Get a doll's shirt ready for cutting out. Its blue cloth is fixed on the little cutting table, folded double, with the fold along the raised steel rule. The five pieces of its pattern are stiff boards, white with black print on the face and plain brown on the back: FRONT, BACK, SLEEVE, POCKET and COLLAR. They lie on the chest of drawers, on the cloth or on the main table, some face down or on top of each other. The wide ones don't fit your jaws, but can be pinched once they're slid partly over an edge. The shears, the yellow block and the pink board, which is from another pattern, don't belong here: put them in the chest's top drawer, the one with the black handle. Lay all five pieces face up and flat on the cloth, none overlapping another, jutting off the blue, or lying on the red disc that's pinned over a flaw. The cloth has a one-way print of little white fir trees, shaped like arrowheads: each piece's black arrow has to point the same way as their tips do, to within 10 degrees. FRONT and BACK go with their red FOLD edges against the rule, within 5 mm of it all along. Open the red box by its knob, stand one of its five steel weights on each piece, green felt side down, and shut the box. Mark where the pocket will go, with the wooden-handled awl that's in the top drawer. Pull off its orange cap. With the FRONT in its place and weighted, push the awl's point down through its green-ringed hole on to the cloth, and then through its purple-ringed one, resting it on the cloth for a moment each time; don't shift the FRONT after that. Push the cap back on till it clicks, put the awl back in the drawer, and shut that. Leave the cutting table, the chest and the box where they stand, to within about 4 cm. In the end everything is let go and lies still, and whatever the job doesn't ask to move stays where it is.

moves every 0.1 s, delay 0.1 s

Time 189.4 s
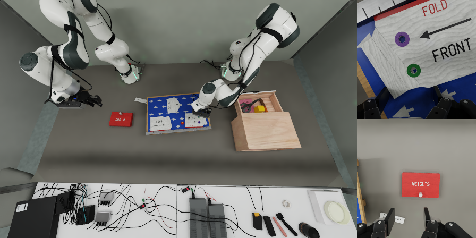C570 R365667333500600501400500500049e356593453 L536731344499600500404499529073e619607410

L502492487
L502492487
L503491488
L504491489
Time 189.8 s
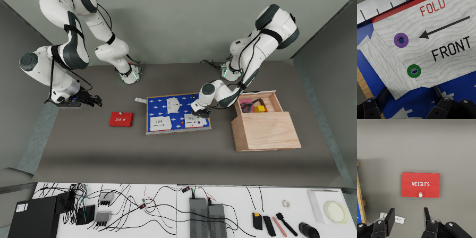C570 R365667333500600501400500500049e356593453 L535731344499600501404499529073e619608409

L505493489
L505493489
L505493489
L500500500500500500500
hold
L500499500
L501498501
L501497501
L501497501
L501497501
L501497501
L501497501
L501497501
L501497501
L501497501
L501497501
L501497501
R508502503 L502492503
R517505507499499500500 L504487505
R539513516499496499512 L511462505
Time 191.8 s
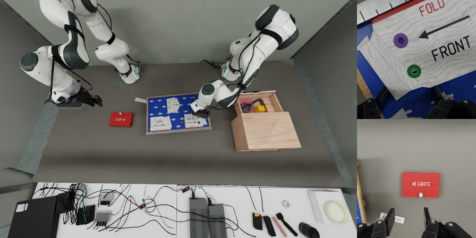C570 R366667334500600501400500500049e356593453 L535731344500600501404499529073e619608409

R558520524498494499512 L518436506500499500500
R574525531498493499520 L542423502500497499500
R581528536498493499509 L567420499499496497500
R583529538498493499518 L586427498498494495500
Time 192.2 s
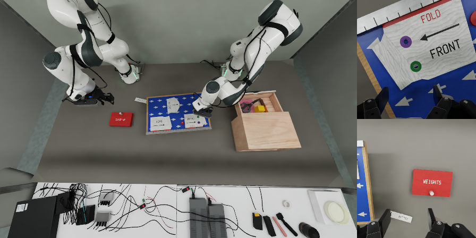C570 R383672340499600500400499494066e356593456 L537719342495600503404494526073e622604415

R582529537498493498509 L596439501497494493500
R581529536499493497515 L599450504497493491500
R582529535499493496507 L598455506496493490500
R583529534500493496507 L593455506496492490500
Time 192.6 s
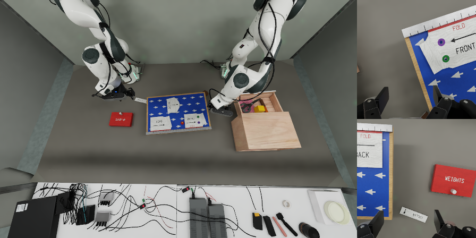C570 R408681351498600497401497486083e358593460 L561699337493600504402492519073e617594437

R585529534500493496500 L587451504497492493500e459499559
R586530533501493496500 L582449503498492496500e474501543
R588532531502494496500 L576449502499493499500
R589534529503494496500 L570449501499494502500
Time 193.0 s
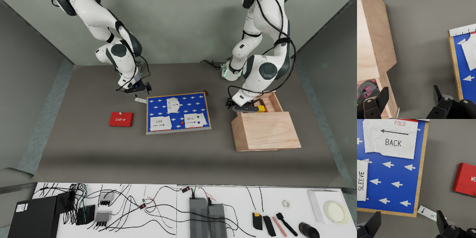C570 R432688363499600493403498477087e361593460 L589686335501600501400501510073e608593450

R590535528503494497500 L565447501499494502500
R592535528503494497500 L555451502499495502500
R594534527503494497500 L547454503499496501500
R595533525503493498500 L531463505
